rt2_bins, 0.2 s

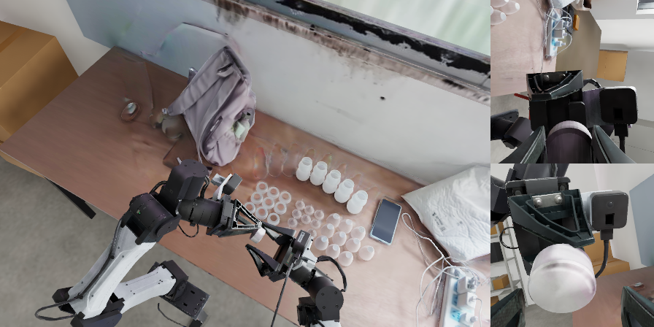R 166 38 365, 6 94 35, 98 1 -19, 64. L 175 61 390, 35 -85 -39, 13 -37 92, 33. Camera -56 -54 1078, 45 26 -85, 50 -87 0

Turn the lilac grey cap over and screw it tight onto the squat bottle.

0 128 128 129 129 128 128 89 128 128 128 128 128 128 255
